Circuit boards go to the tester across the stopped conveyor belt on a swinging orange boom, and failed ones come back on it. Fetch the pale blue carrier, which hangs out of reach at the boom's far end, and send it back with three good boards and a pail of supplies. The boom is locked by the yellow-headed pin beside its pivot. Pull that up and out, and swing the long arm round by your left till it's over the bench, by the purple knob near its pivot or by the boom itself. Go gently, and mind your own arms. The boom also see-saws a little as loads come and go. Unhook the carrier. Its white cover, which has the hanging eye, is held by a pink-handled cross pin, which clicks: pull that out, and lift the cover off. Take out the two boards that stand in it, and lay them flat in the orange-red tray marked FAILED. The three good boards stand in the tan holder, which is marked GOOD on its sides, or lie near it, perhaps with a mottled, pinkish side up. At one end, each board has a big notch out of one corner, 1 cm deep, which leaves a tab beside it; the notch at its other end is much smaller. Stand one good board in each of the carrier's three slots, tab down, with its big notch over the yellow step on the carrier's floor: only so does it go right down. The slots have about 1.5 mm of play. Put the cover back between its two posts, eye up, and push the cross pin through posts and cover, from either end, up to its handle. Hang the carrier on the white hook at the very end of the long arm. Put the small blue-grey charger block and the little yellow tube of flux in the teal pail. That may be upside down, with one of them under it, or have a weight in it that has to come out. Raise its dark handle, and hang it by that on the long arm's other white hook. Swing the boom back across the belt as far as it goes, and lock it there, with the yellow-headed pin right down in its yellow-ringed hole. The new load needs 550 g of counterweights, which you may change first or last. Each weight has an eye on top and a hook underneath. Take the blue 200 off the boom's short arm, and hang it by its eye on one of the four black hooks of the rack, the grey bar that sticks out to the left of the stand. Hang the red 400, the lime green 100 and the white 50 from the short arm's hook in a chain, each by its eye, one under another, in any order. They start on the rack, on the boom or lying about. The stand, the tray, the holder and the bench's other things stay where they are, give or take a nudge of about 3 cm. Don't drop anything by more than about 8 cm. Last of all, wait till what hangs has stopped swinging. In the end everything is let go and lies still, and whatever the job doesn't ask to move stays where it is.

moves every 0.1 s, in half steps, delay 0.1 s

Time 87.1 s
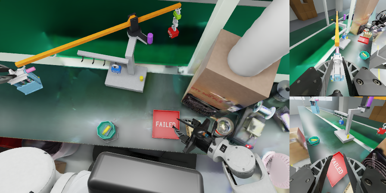C574 R530689277435553554563499577037e586627167 L389654315571562535545499410027e378576233

L572534437500518498490
L606538429500522500490
L627536438502526498490e508468497
L631536445500526498490e506476511
